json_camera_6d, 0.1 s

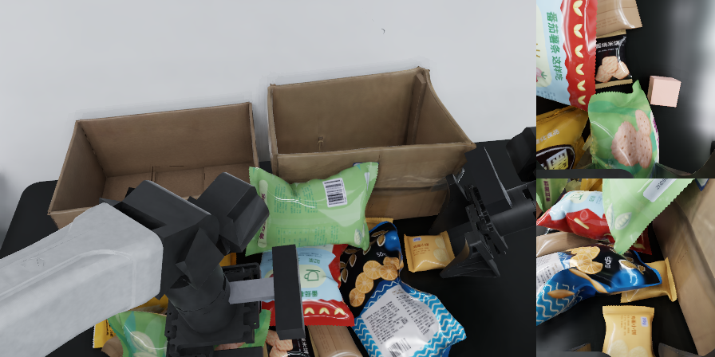R 271 114 696, -79 39 46, 2 -74 67, 74. L -89 199 546, 17 63 76, 4 76 -65, 63. Camera 623, -4 -68 -73
{"right": {"position": [0.271, 0.114, 0.696], "rotation": [-0.607, -0.542, -0.581, 0.024, -0.744, 0.668], "gripper": 0.074}, "left": {"position": [-0.089, 0.199, 0.546], "rotation": [0.985, -0.135, -0.103, 0.036, 0.763, -0.646], "gripper": 0.063}}

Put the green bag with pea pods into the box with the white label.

{"right": {"position": [0.271, 0.114, 0.697], "rotation": [-0.608, -0.541, -0.581, 0.024, -0.744, 0.668], "gripper": 0.074}, "left": {"position": [-0.089, 0.199, 0.546], "rotation": [0.986, -0.135, -0.103, 0.036, 0.762, -0.646], "gripper": 0.058}}
